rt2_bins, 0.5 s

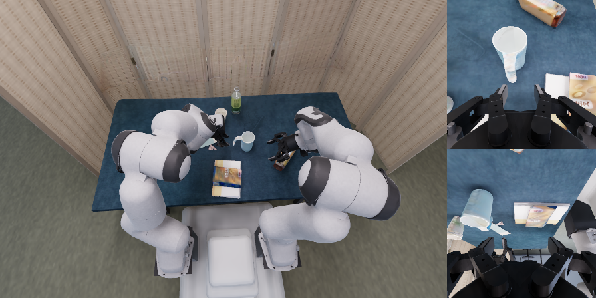R 367 -236 193, 7 75 -66, -100 9 -1, 85. L 482 -29 130, 2 -55 -84, -100 -3 0, 44. Camera -169 -1 1174, 50 -1 -87, -5 -100 -2

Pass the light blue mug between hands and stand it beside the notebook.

0 133 122 135 137 128 129 0 139 119 128 124 128 131 122
